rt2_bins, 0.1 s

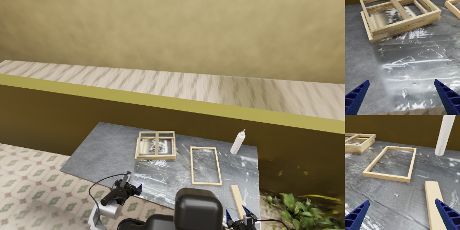R 246 -310 150, 93 27 -27, 28 -96 1, 103. L 345 313 154, 80 -22 -56, -28 -96 -1, 103. Camera -114 60 1245, 70 4 -71, 9 -100 3

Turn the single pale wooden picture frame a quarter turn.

0 133 129 128 128 130 127 0 128 128 128 128 128 128 0
